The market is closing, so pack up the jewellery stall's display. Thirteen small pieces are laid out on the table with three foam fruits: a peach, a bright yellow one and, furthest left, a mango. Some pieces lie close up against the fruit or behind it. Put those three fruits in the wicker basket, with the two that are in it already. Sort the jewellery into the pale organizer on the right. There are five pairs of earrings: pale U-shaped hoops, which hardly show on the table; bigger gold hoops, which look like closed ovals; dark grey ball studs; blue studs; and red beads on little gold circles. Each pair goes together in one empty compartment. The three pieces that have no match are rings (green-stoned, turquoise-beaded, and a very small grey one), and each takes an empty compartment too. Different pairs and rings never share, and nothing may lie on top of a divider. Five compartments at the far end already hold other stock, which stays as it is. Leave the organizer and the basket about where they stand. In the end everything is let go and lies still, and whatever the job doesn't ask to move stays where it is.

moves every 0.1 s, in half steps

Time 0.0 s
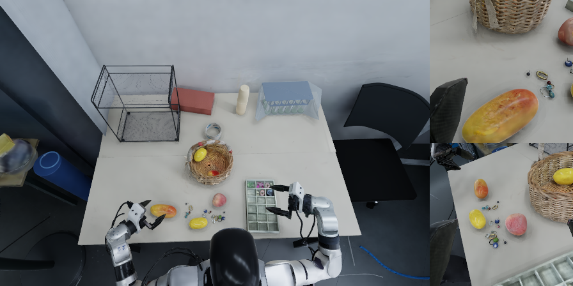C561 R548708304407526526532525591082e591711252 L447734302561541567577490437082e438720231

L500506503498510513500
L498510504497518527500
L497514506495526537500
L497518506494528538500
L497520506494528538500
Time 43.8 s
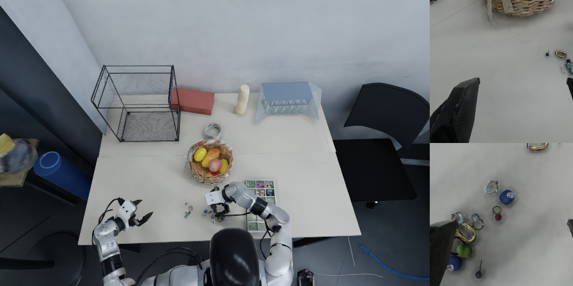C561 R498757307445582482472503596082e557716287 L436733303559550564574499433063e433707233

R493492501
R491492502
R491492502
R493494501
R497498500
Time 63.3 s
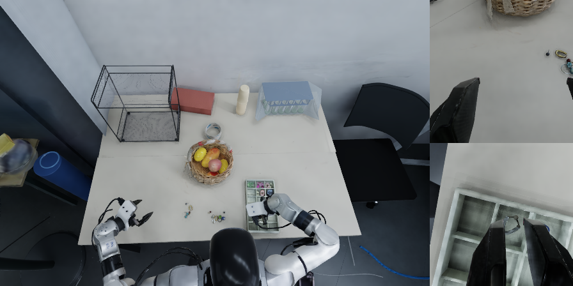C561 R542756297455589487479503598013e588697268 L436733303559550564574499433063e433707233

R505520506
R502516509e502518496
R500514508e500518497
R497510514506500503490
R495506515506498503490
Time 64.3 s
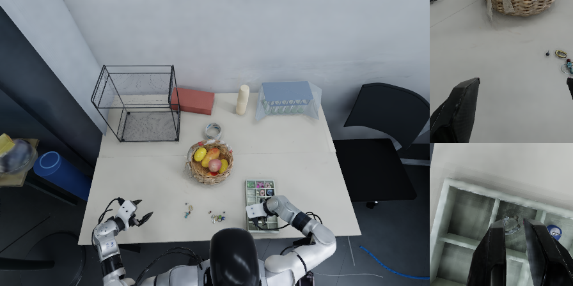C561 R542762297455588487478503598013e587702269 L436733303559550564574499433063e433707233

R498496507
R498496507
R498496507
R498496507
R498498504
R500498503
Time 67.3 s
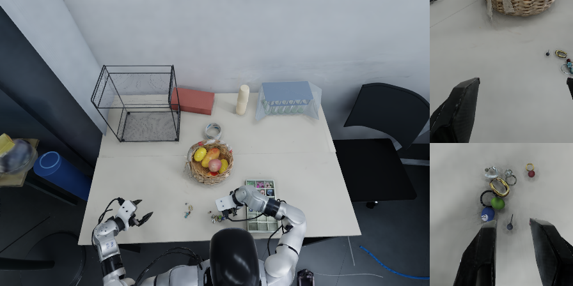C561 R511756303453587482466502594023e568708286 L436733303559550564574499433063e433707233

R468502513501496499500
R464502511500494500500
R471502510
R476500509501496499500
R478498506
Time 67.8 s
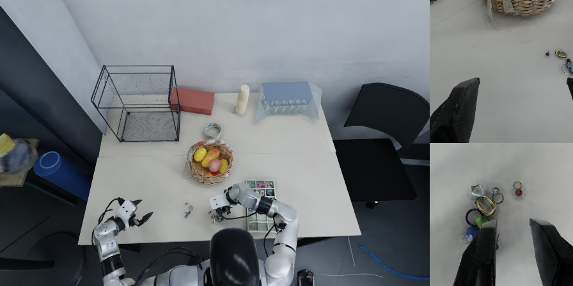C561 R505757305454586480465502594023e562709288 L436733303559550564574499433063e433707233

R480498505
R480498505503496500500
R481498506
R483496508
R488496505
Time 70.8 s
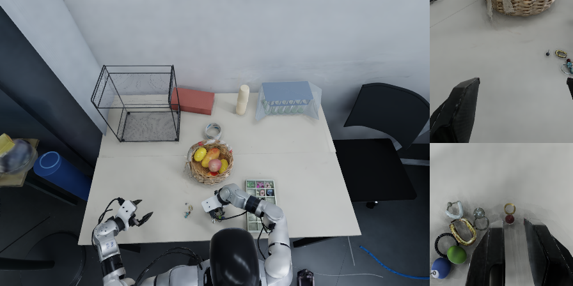C561 R498767305456587476454501589014e553713289 L436733303559550564574499433063e433707233

R500504497
R500504497
R501504499
R501504499
R501504499
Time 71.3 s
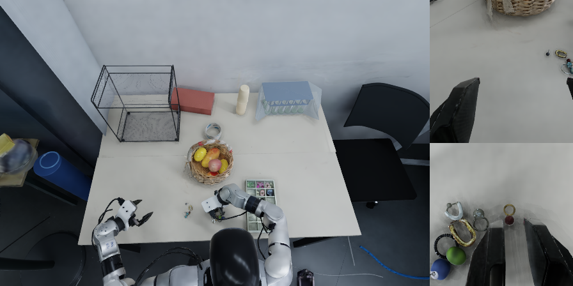C561 R498767305456587476454501589014e553713289 L436733303559550564574499433063e433707233

R501502499500502500486
R501502499500502500486
R503502494499500499494
R503504497499500499494
R503502497499500499494
R503502497
R503502497
R503502497
R503502497
R503502497
R503502497
R503502497
R503502497
R504474499
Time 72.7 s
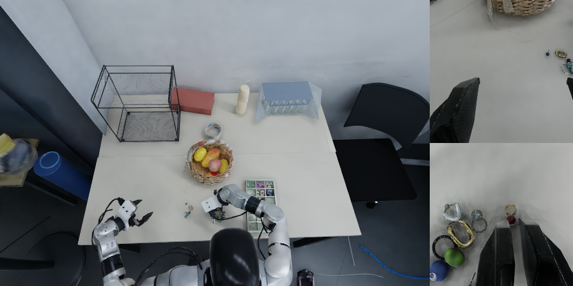C561 R497767305455587477454500589006e553713289 L436733303559550564574499433063e433707233

R507444499
R532422509501502499494
R550408519506502500494
R568436522504502499494
R567462520504500499494
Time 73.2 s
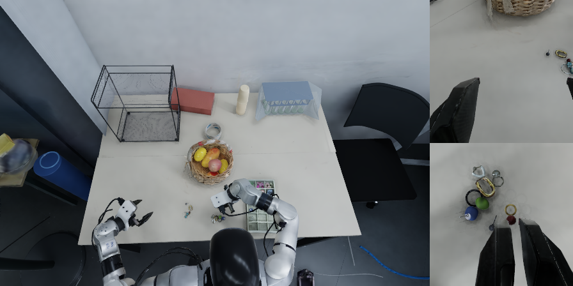C561 R510756307460589478458503591006e563706289 L436733303559550564574499433063e433707233

R563478521506500500494
R566484521506500500494
R570486526507502499494
R567486526509500498494
R571488527509502498494
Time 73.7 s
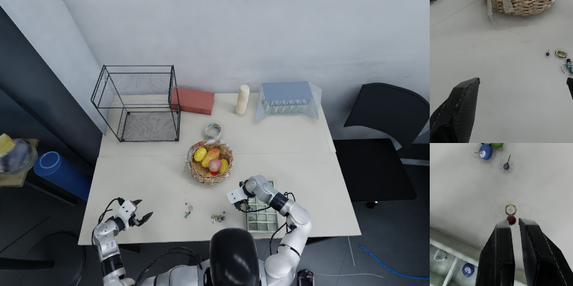C561 R525755310462590479460504591006e571703285 L436733303559550564574499433063e433707233

R575488529509502498494
R572488529509502498494
R565494527509502498494
R558502525506502497494
R548506523506502497494
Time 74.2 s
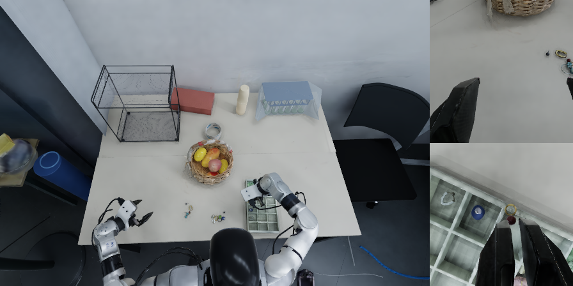C561 R541756314466592482462504592006e576703282 L436733303559550564574499433063e433707233

R532500520506502500494
R515506513
R507512510
R502514511
R499510511
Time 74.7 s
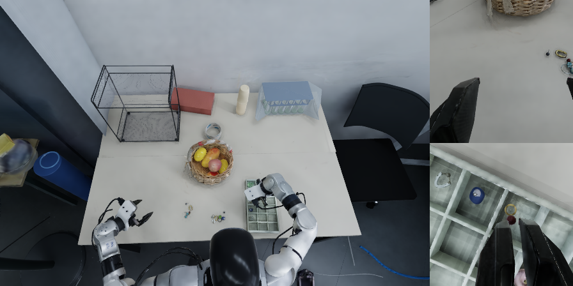C561 R544760315466592482462503592006e576704281 L436733303559550564574499433063e433707233

R500508508
R498510507e496494504
R498508507e497492506
R497504508
R495502510
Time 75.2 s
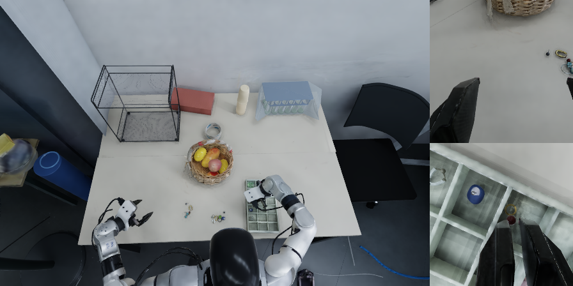C561 R545763315466593482462504592006e575705282 L436733303559550564574499433063e433707233

R495496510
R497492508
R500492508
R500492508
R498490510
R500490508
R498492507
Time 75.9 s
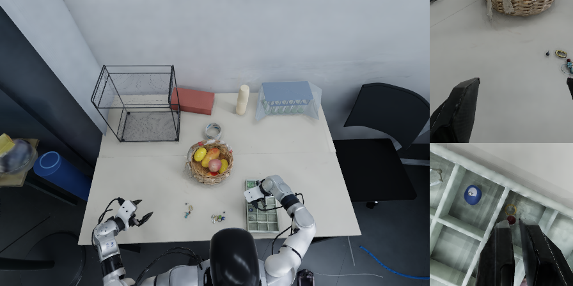C561 R544764315466592483462503592006e575705282 L436733303559550564574499433063e433707233

R498492507
R500494506
R498496504
hold
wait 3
R500500500501500499514
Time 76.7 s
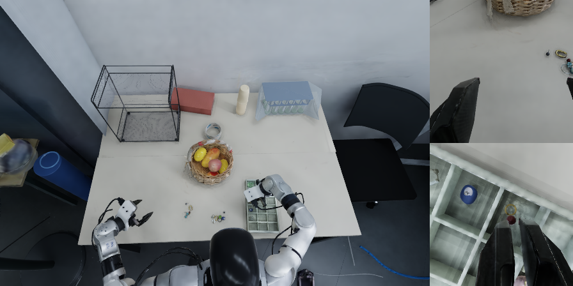C561 R544763316465592484462502592006e575705282 L436733303559550564574499433063e433707233

R500500500501500499506
hold
hold
hold
hold
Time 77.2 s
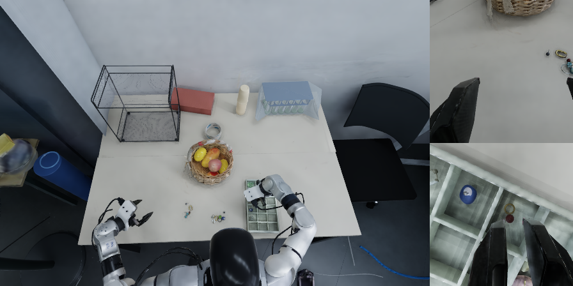C561 R544763316466593485462501593012e575704282 L436733303559550564574499433063e433707233

hold
R499478499
R496456498499502501500
R468456483497512506508
R438468470494522511508
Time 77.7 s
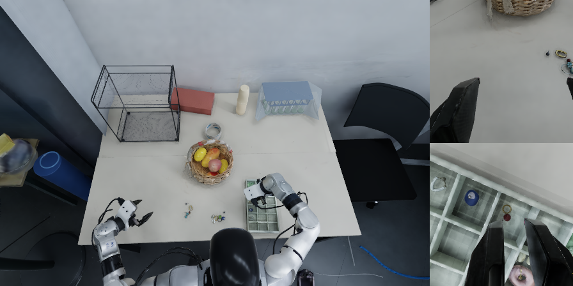C561 R542757315464592486466501594017e577701281 L436733303559550564574499433063e433707233

R438482470495520510505
R435492470495522510500
R433502471497524511500
R435506470497524511500
R456506475495516507500
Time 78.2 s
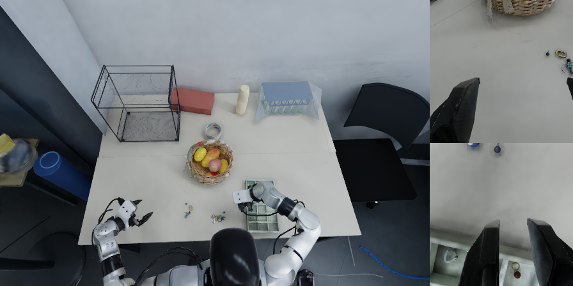C561 R529756310457590492482500598019e577701281 L436733303559550564574499433063e433707233

R464504479497514506500
R465504483497512506500
R464506481498512507500
R470506484497510506500
R475504485497508506500
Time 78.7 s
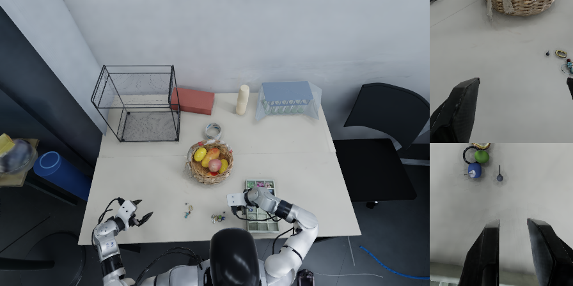C561 R522757307453588495491500600019e576703282 L436733303559550564574499433063e433707233

R478502488497506506500
R481502488498506504500
R479502489498506504500
R479504486498506504500
R484504488
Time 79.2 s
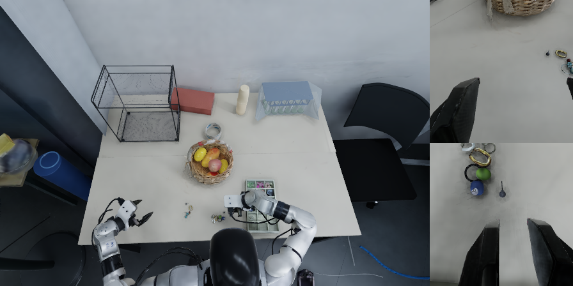C561 R519757306452588498495500600019e575704282 L436733303559550564574499433063e433707233

R489502491
R493500495
R496500496
R495500494
R495500494
R496502496
